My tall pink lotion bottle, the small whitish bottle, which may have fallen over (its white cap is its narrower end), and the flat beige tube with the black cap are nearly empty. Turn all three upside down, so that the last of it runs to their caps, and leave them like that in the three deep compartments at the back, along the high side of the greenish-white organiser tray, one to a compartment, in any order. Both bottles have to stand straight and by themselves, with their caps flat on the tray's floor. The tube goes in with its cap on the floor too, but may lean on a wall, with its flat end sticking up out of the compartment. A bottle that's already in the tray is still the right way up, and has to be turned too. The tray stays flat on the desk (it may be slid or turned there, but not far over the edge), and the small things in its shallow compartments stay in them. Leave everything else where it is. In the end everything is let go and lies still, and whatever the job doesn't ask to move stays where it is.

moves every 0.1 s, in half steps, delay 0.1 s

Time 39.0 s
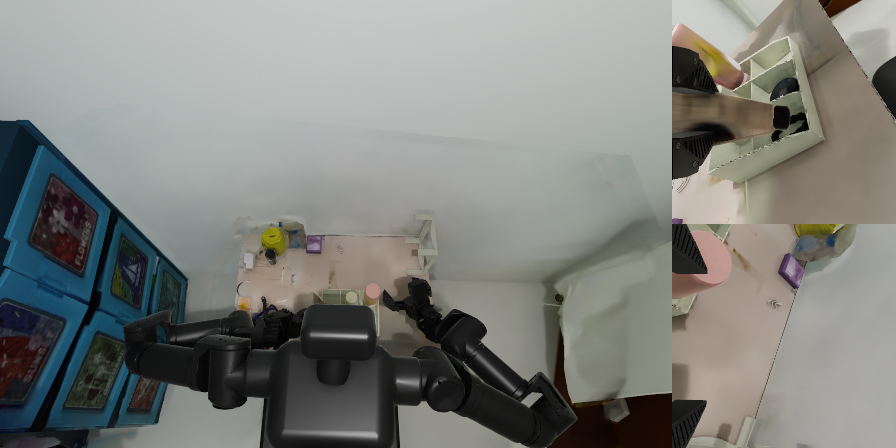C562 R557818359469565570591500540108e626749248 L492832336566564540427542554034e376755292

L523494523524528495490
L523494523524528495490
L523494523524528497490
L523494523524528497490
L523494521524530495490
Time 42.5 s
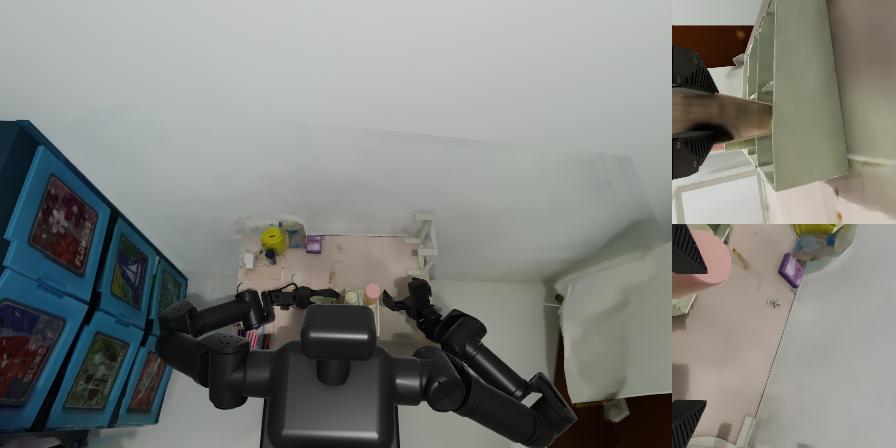C562 R558818359469564570592500540108e626749248 L510841348593536500505487599033e390770303

L498518498
L500518498
L500512498
L500510498
L500510498
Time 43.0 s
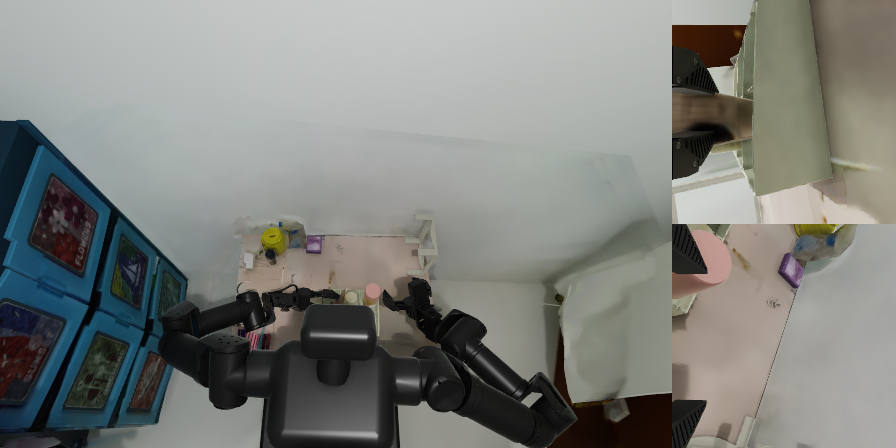C562 R558818359469564570592500540108e626749248 L509844348593536500505487599033e392771303

L500508498500500500540
L500504498500500500540
L500502498500500500540
L500504498500500500529
L498504498500500500516
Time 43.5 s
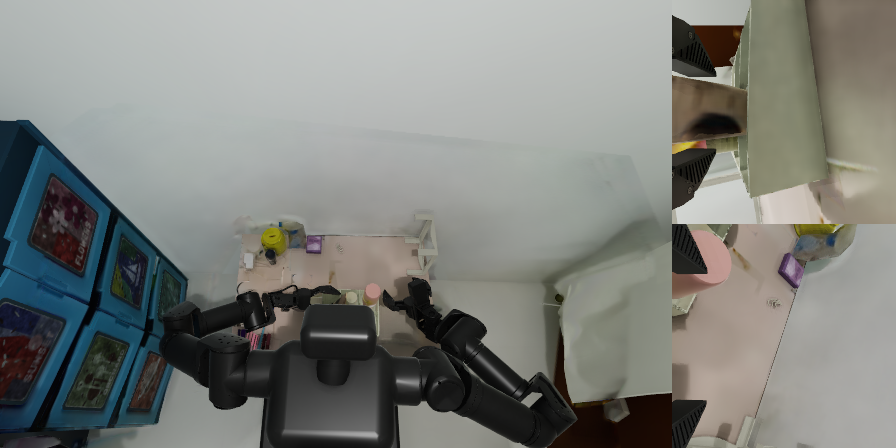C562 R558818359469564570592500540108e626749248 L509845348593536500505486599072e392772303

L498502500500500500509
hold
hold
hold
hold
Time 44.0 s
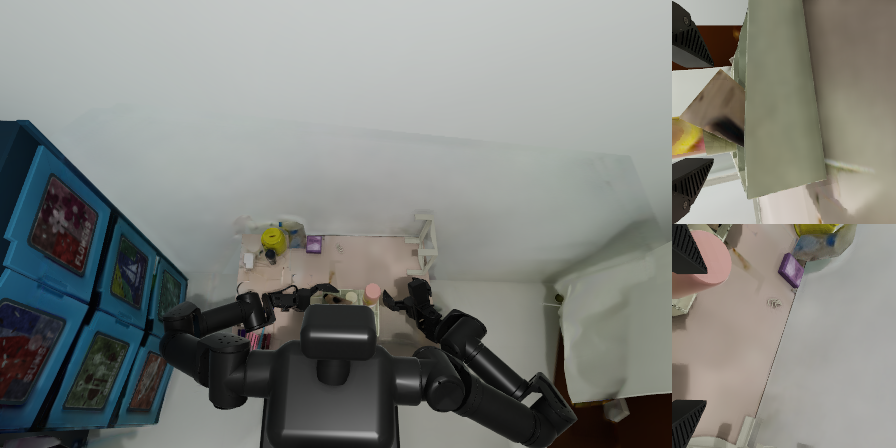C562 R558818359469564570592500540108e626749248 L509845347593536500505487599084e392771303

L486478500
L470456500502502502500
L450430504511506507524
L444412505517510508524
L440404506524512511519
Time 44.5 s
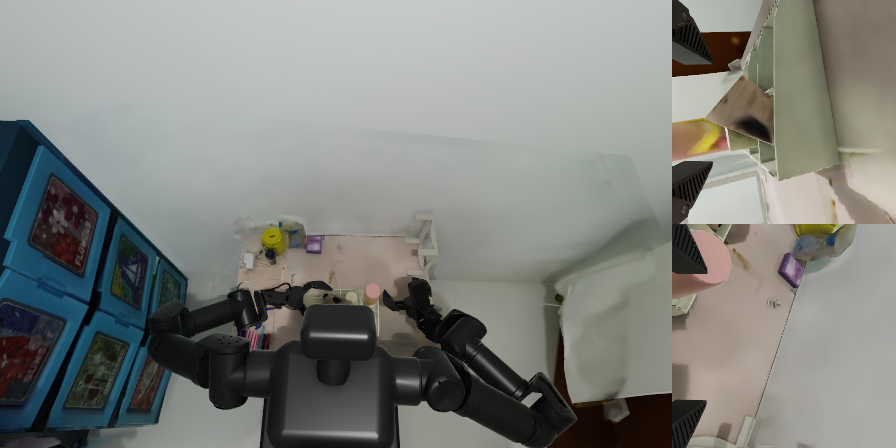C562 R558818359469564570592500540108e626749248 L501836347592539498509483598095e385764301

L440406502526512515508
L450420502522512513500
L462434503519510510500
L482462502511506505500
L494486501
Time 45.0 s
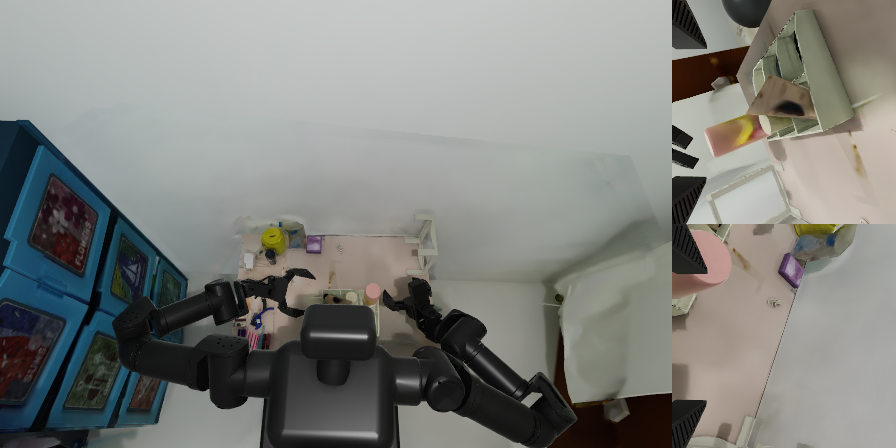C562 R558818359469564570592500540108e626749248 L488818347587549498521468592108e374747295

L502496500
L502496502
L502496502
L502496502
hold
hold
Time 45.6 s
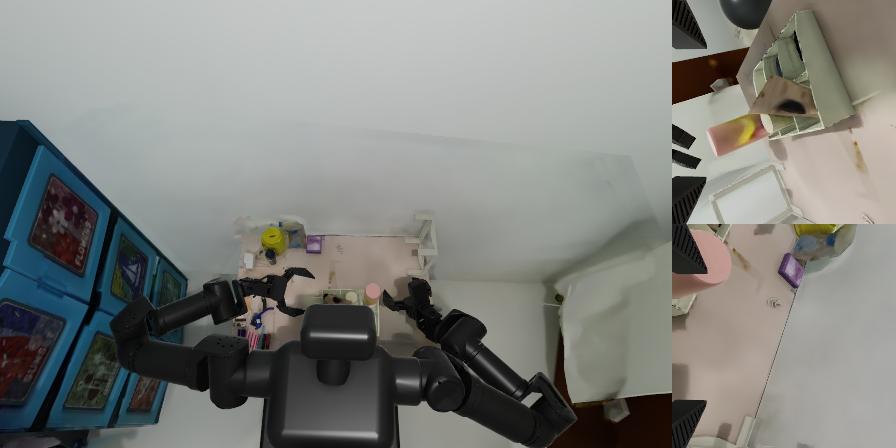C562 R558818359469564570592500540108e626749248 L488817347587550498521467592108e373746295

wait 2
R489476491497502506460
R478452483495502511460
R456436469492500515460
R440436455488500520460
R436466456492500519460
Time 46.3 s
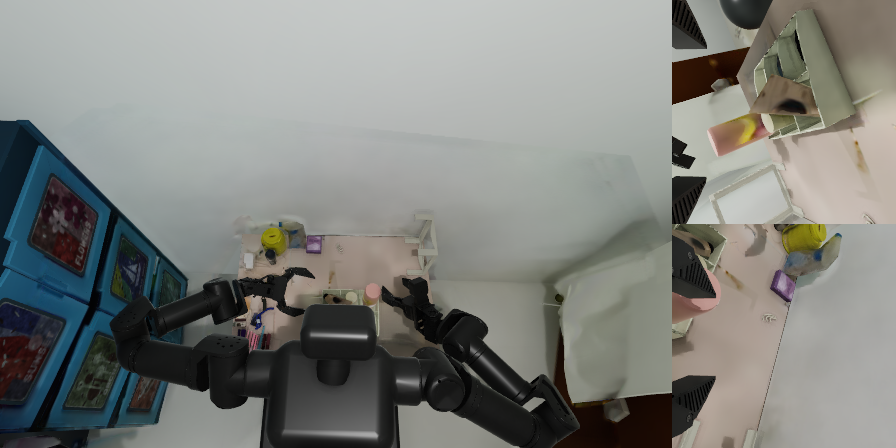C562 R551809355464565567592511539069e625749246 L488817348587550498521467592108e373746295

R440502459494500515462
R440526453490500515474
R440528457492500515488
R442534459492500515500
R449536462492500515500
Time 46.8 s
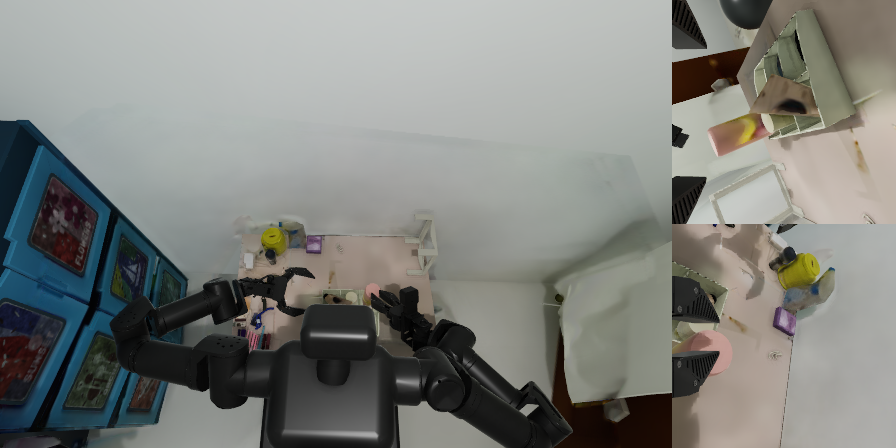C562 R537810345456564563589525537027e622753242 L488817348587550498521467592108e373746295

R456546467490500515500
R460556471488502518500
R475542481492502513500
R482544484492500513500
R480552488492500515500
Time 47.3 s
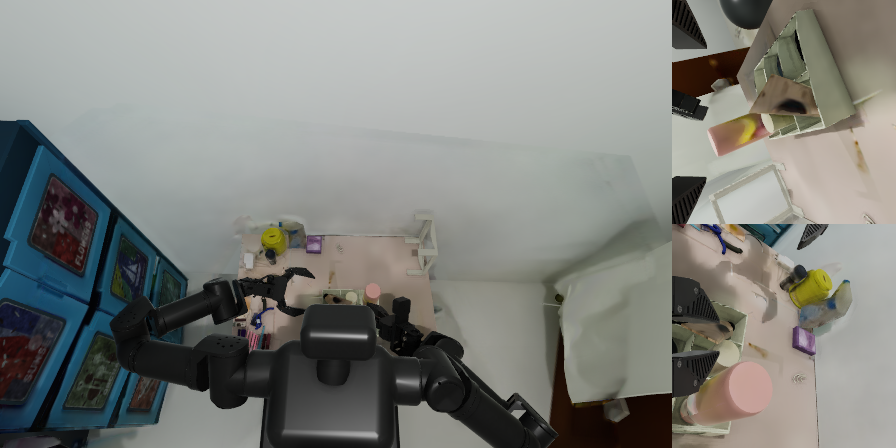C562 R527821338448562559585540534027e616758238 L488817348587550498521467592108e373746295

R484558486488502518500
R484552488488502518500
R489546491490502517500
R487540492490502517500
R487536496492502515500
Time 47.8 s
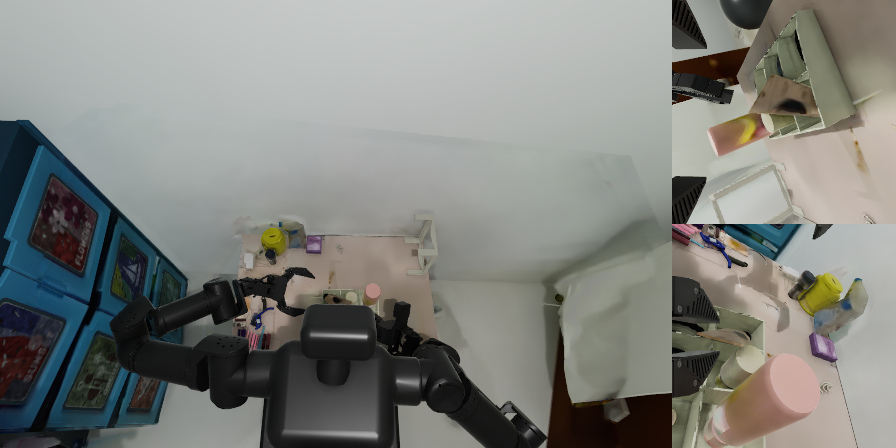C562 R524834335439558554578555529027e612763237 L488817348587550498521467592108e373746295

R484530502493500511500
R483524508495500507500
R481516512e476526505
R483512512e478524503
R485510512
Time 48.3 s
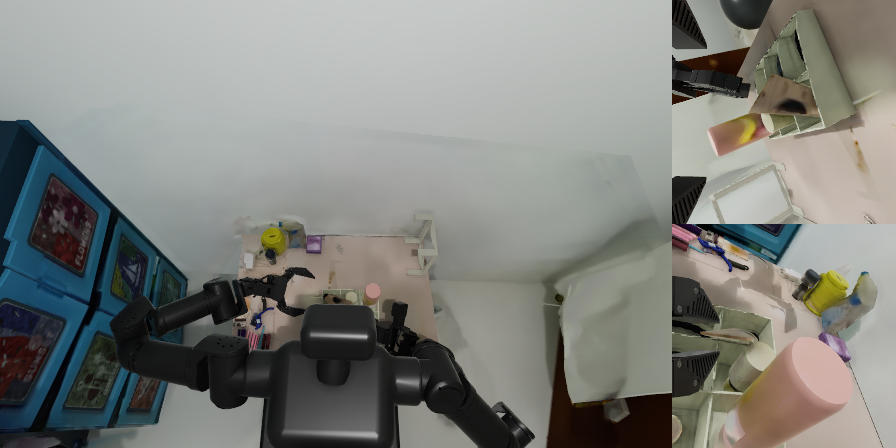C562 R520840336436556552575561526027e607769238 L488817348587550498521467592108e373746295

R491506507
R491506505
R491506505
R492506503
R495506505
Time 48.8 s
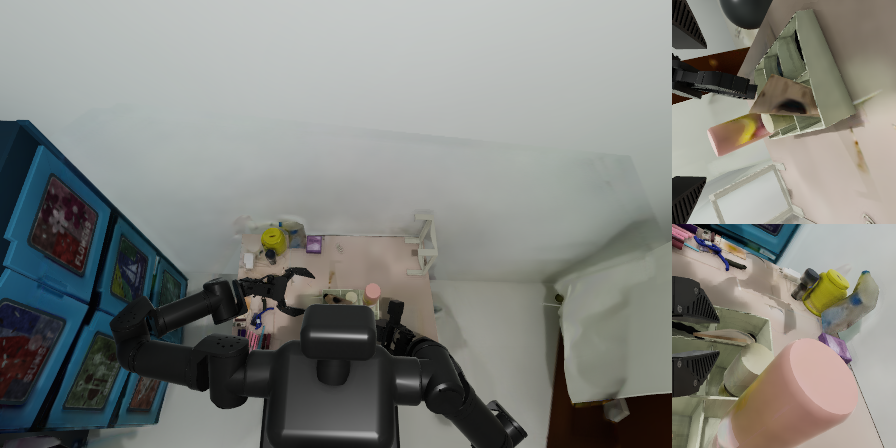C562 R517842338435556552574562526027e605772239 L488817348587550498521467592108e373746295

R493508505
R495504505
R496504502
R496504502
R496504501
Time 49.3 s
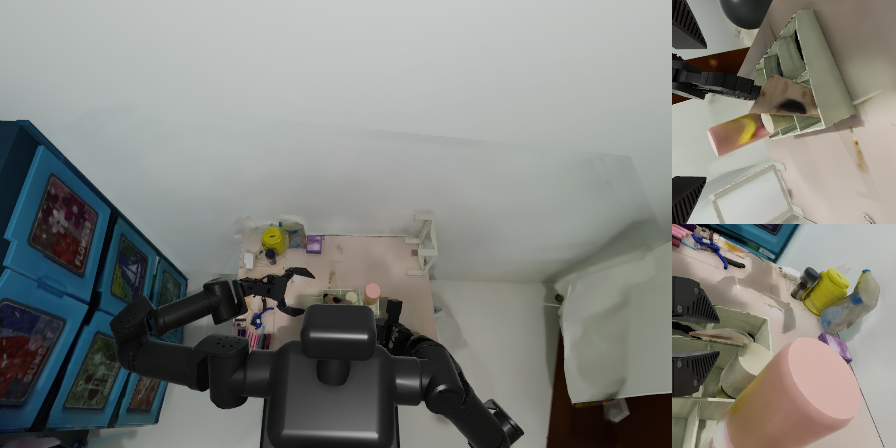C562 R516843340435556552574562526027e603774240 L488817348587550498521467592108e373746295

hold
hold
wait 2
R491504505
R481508510500500502500
R481508512
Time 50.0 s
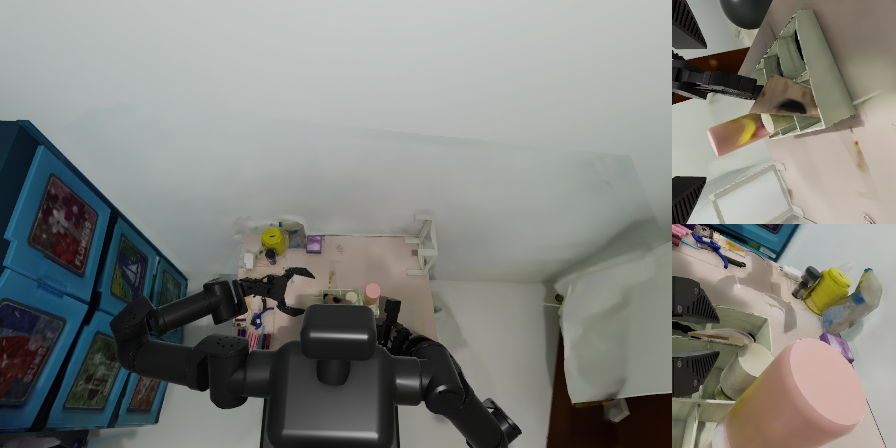C562 R515844340435556552574562526027e602775241 L488817348587550498521467592108e373746295

R485508510
R487508510
R487508508
R489506507
R491506507
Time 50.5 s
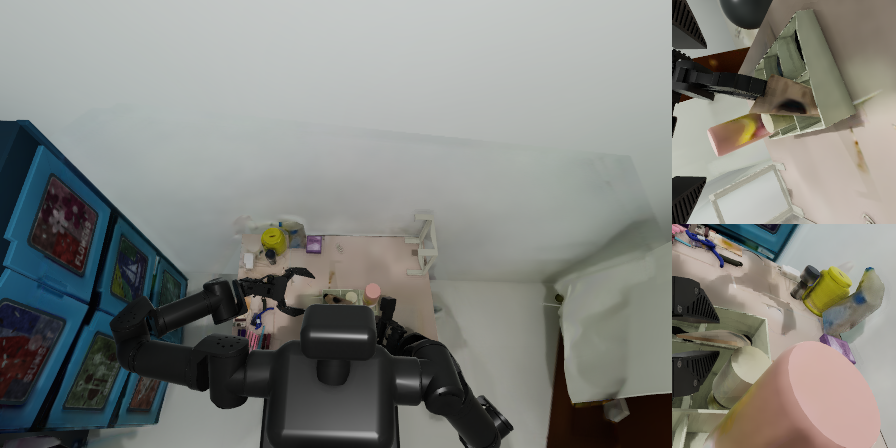C562 R511846343435556552574562526027e599778243 L488817348587550498521467592108e373746295

R493506507
R495504505500500500473
R493504505500500500473
R496504502500500500481
R498500500500500500495
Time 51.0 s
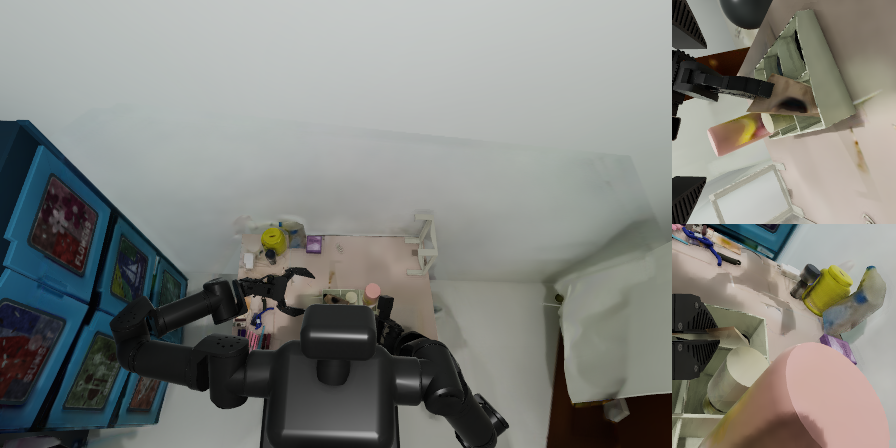C562 R510848344435556552574562526005e597780244 L488817348587550498521467592108e373746295

R500500500500500500495
R500502500500500500495
R500492500493500495495
R502484498487500492495
R502472500482498488495
R503464506478498485496
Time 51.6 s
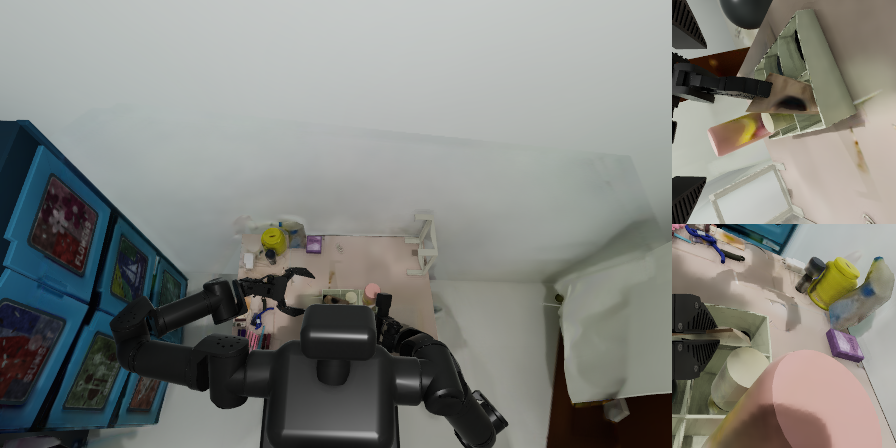C562 R510847343438563548577560521005e597781247 L488817348587550498521467592108e373746295

R502460512480496484496
R500458518482498486496
R499462520482498486496
R495464521480498486496
R495472521480498484496
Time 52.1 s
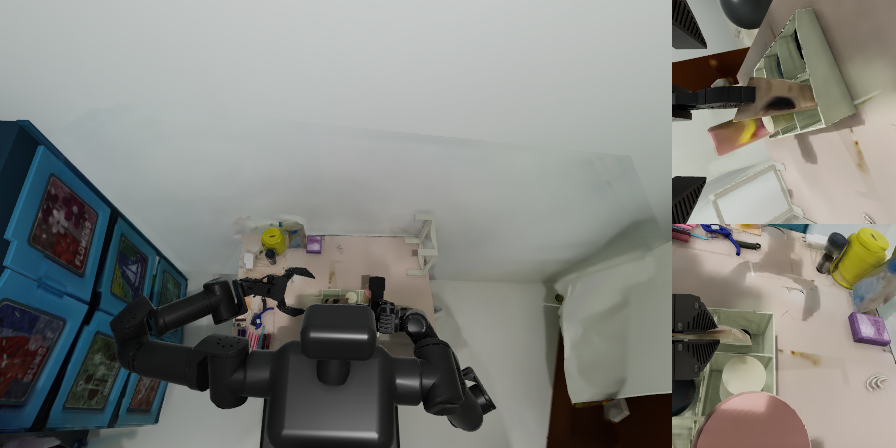C562 R511840343448580531585551510005e593787260 L488817348587550498521467592108e373746295

R490476519480498486496
R488480518482498488496
R490484515482498488496
R489488511482498488496
R489492511485500490496
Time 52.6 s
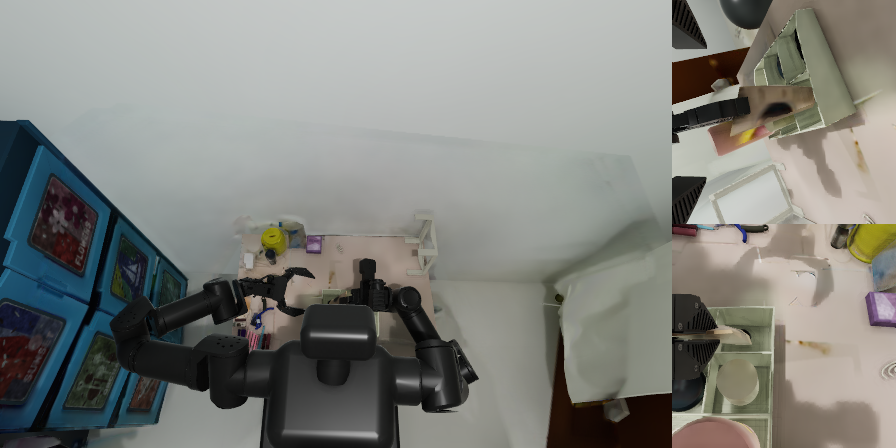C562 R510836346460591514592540502005e587790279 L488817348587550498521467592108e373746295

R491494509489500493496e517482554
R493496505493500495496e530478547
R504500503
hold
hold
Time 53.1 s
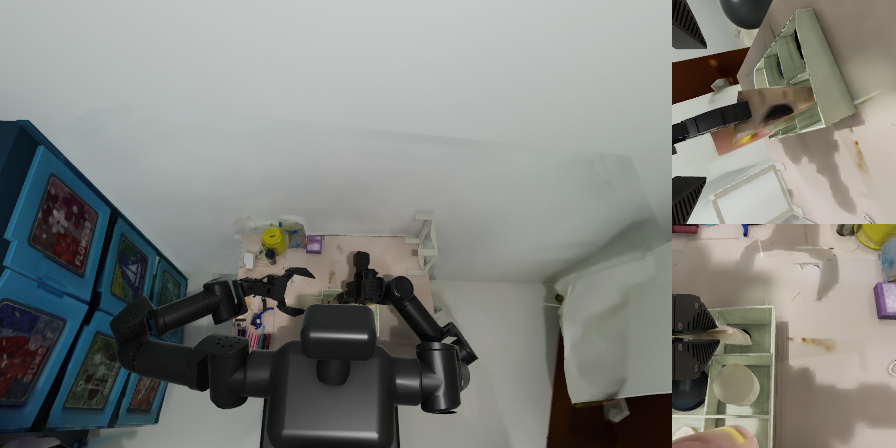C562 R509835348465593507594535500005e588788289 L488817348587550498521467592108e373746295

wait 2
R502502498498498498496
R505506495495496495496
R508508497497494492496e522480529
R506508497497494494496e529474535
R508508499497496494496
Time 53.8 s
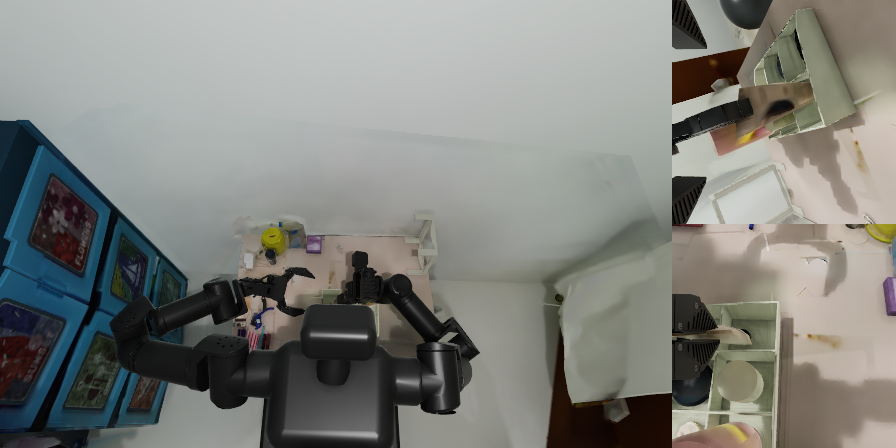C562 R509836347468595504595532501005e590786292 L488817348587550498521467592108e373746295

R504506498498498496496
R502504498e521480522
R498504500e527476525
hold
hold
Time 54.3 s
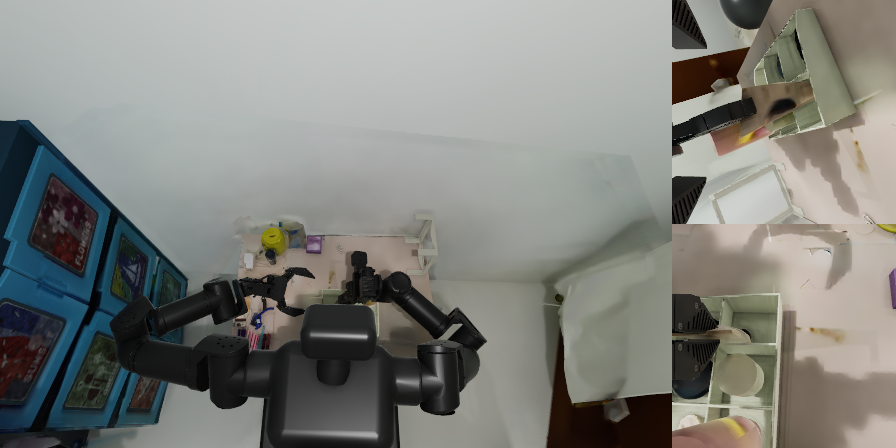C562 R510838346470595502595530502005e594781298 L488817348587550498521467592108e373746295

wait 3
R500500500
R500502500500500500514
R500502500500500500507e518480518
R500502500500500500511e523476521
R506500501502498498506
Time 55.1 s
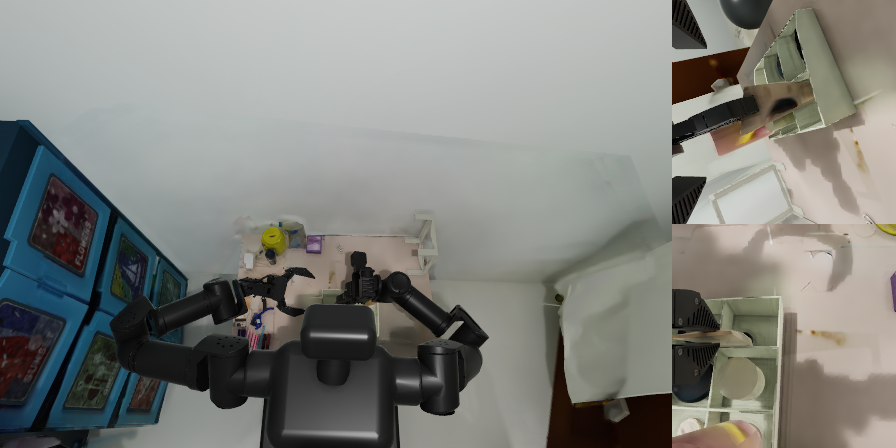C562 R510838346470595502595530502012e596780299 L488817348587550498521467592108e373746295

R500500498500500500511
R500502498500500500509
R500502498500500500515e516480518
R500502500500500500512e519476520
R504500503500500498508
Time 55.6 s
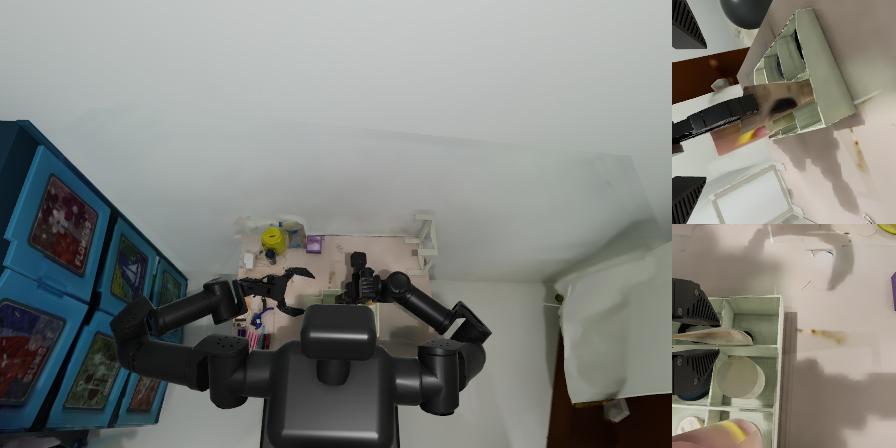C562 R510838346470595502595530502027e598777301 L488817348587550498521467592108e373746295

hold
hold
hold
hold
hold
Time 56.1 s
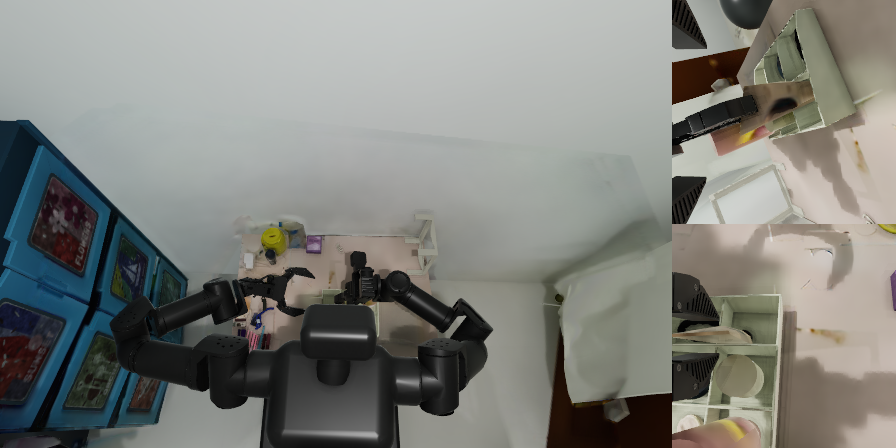C562 R510838346470596502596530502032e599776302 L488817348587550498521467592108e373746295

hold
hold
hold
R508476499
R514452498
R525432503504500501500
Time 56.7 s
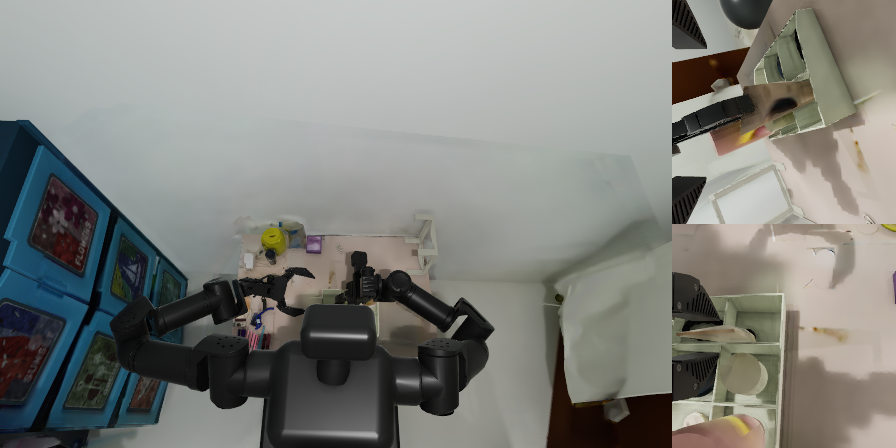C562 R511835345471596501596529502032e601774303 L488817348587550498521467592108e373746295

R533424504e546454512
R543432505508498499500e554444509
R547444506512496497500
R544456500512496498540
R543462503512498498540
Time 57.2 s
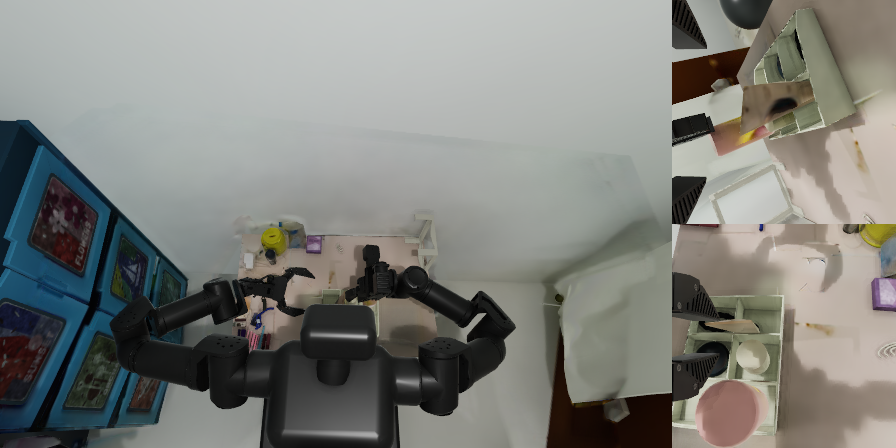C562 R521820346471595506596529505036e611764303 L488817348587550498521467592108e373746295

R540470499512498498540e545448486
R536474495510496499540e542446485
R536476499512496497538
R528478500512496498527
R524480501512498498514
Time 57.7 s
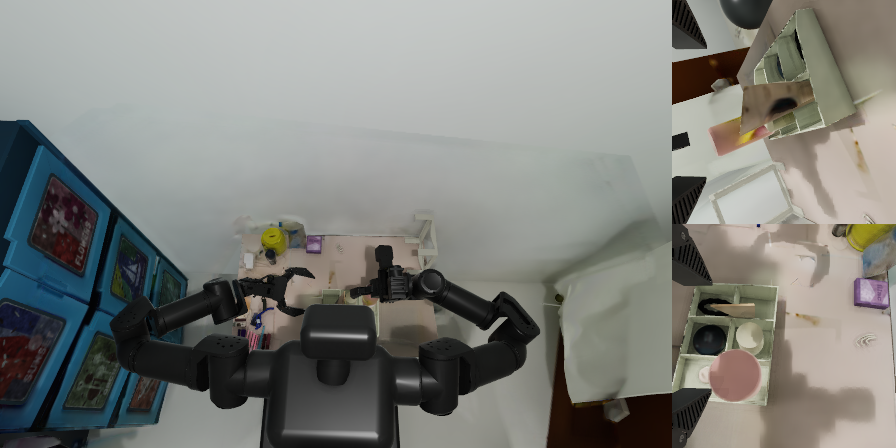C562 R530812346471595514596528510098e621754299 L488817348587550498521467592108e373746295

R524484499512498498505
R520486497512496498500
R520486497510496497500
R516488498510496499500
R514490500512496498500
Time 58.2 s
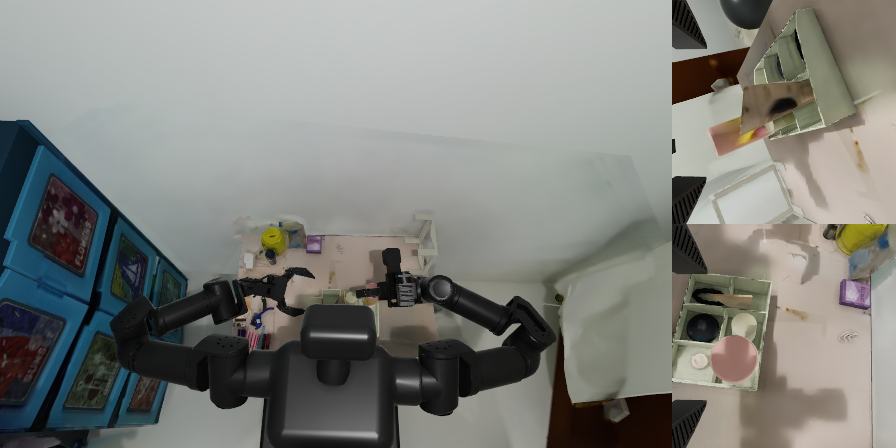C562 R535808346472593523596525515108e626747294 L488817348587550498521467592108e373746295

R514492496512498498500
R510492497510498499500
R510494497508498497500
R506494499506498499500
R502498498
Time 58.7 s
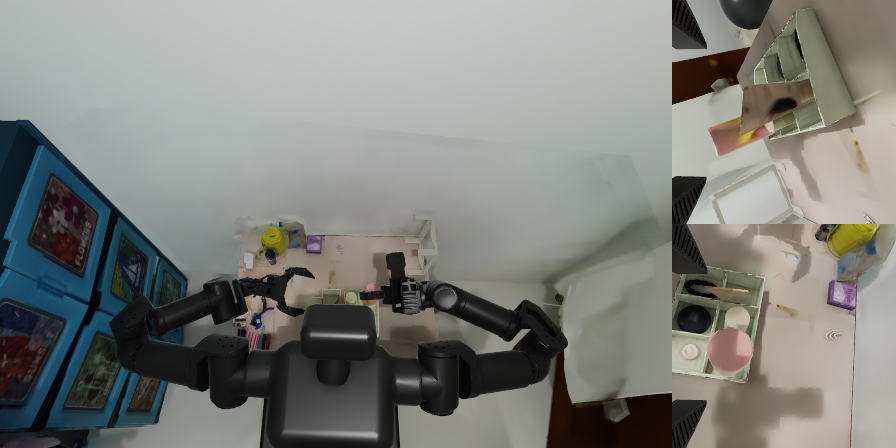C562 R538806346472591530596523519108e629742290 L488817348587550498521467592108e373746295

hold
hold
hold
hold
hold
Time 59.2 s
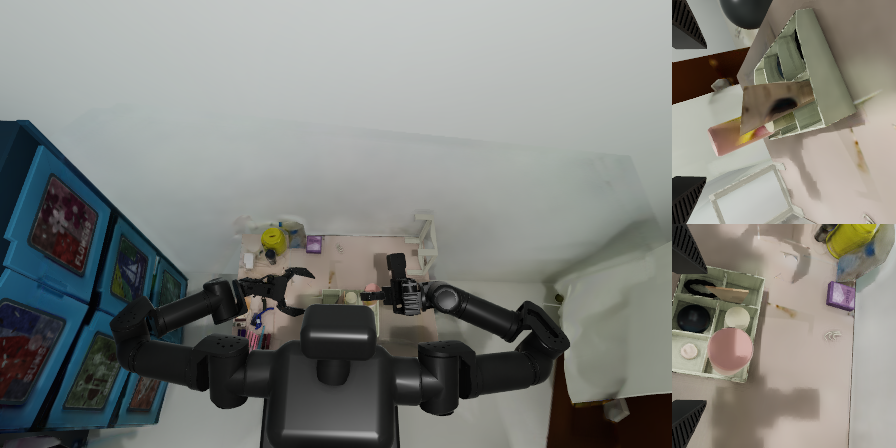C562 R538806346472591531595523519108e630741289 L488817348587550498521467592108e373746295

hold
hold
hold
hold
hold
